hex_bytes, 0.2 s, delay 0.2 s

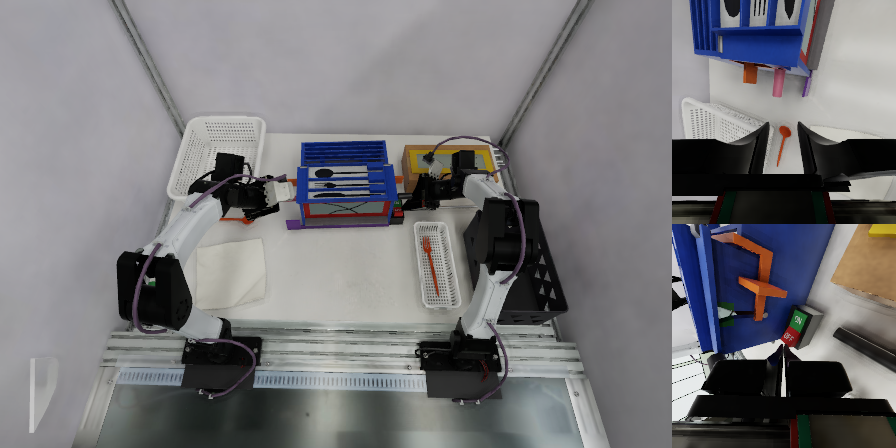R 206 878 582, -76 58 30, 65 70 29, 0. L -195 809 546, 52 74 43, 21 38 -90, 42. Camera 960, 0 86 51, 100 0 0

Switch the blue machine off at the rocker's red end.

7F87FD8027FF7FA806FFF8327DC82F7A882D8758CD
